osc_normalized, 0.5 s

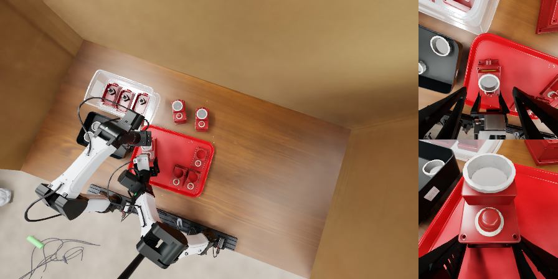R 254 163 26, 64 27 -72, 37 -93 -1, 67. L 340 197 133, 2 1 -100, 35 -94 0, 78. Camera 365 -132 944, 10 4 -99, 34 -94 0

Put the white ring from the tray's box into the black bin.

[-0.001, 0.003, -0.037, 0.012, -0.001, -0.002, 0.45, -0.001, -0.002, -0.022, 0.001, 0.014, 0.000, -0.67]
